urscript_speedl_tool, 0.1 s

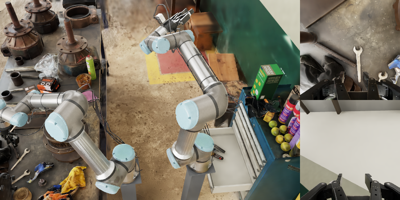R 207 735 1322, 75 -37 54, 38 -43 -82, 56. L -809 1347 893, -8 99 -12, 88 2 -47, 48. Camera 2138, 0 73 68, 100 0 0

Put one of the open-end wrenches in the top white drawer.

speedl(in_tool([0.000, 0.000, 0.000, 0.00, 0.00, 0.00]), a=5) # right
rq_move(91) # right
speedl(in_tool([-0.087, 0.052, 0.142, -0.05, -0.07, -0.15]), a=5) # left
rq_move(116) # left
